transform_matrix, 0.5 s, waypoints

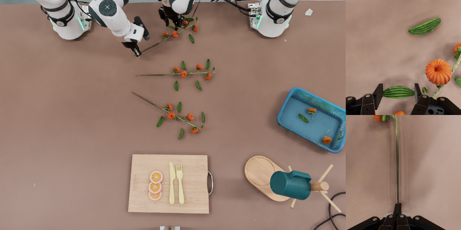R 149 -163 17, -10 17 -98, 88 48 -1, 1. L -8 9 27, 1 2 -100, 52 85 2, 55. Camera 862 41 1059, -34 -2 -94, 0 100 -2
right matrix: -0.467 0.879 -0.098 0.149 0.862 0.477 0.170 -0.163 0.197 -0.005 -0.980 0.017; gripper: 0.001
left matrix: -0.852 0.524 0.010 -0.008 0.524 0.851 0.022 0.009 0.003 0.025 -1.000 0.027; gripper: 0.055

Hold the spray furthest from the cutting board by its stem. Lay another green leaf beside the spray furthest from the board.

right matrix: -0.461 0.883 -0.094 0.150 0.866 0.470 0.171 -0.163 0.196 -0.002 -0.981 0.016; gripper: 0.000
left matrix: -0.857 0.515 0.003 -0.009 0.515 0.857 0.007 -0.004 0.001 0.008 -1.000 0.009; gripper: 0.016
